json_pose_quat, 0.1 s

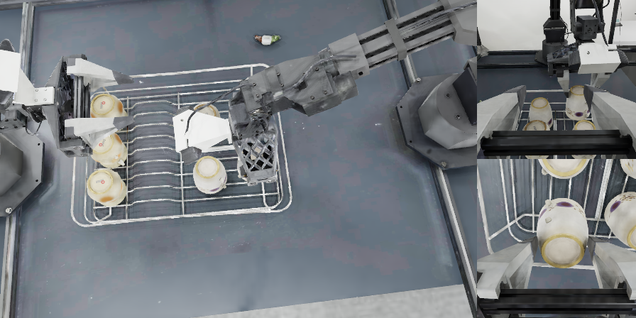R -58 -47 119, -1 1 -100, 100 7 -1, 53. L 2 137 250, 0 -100 -1, -100 0 -1, 61. Camera -298 -9 794, 33 -2 -94, -11 -99 -2
{"right": {"position": [-0.058, -0.047, 0.119], "rotation": [0.006, -0.682, -0.731, 0.000], "gripper": 0.053}, "left": {"position": [0.002, 0.137, 0.250], "rotation": [0.495, 0.499, -0.506, 0.500], "gripper": 0.061}}

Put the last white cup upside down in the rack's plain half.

{"right": {"position": [-0.060, -0.046, 0.116], "rotation": [0.001, -0.682, -0.731, 0.005], "gripper": 0.012}, "left": {"gripper": 0.062}}
